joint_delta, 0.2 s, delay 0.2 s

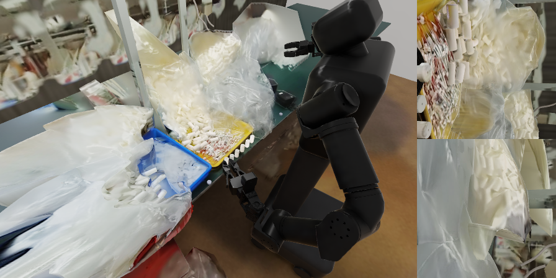R joints 8 -11 -57 -138 -2 54 76, 370 -449 219, 90 34 -27, 35 -94 0, 94. L joints 52 38 5 -98 35 -47 -29, 257 301 31, 84 -54 -1, -54 -84 0, 12. Camera -10 805 765, 41 -56 -72, -81 -59 0

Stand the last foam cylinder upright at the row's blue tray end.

L487494494515498496495495
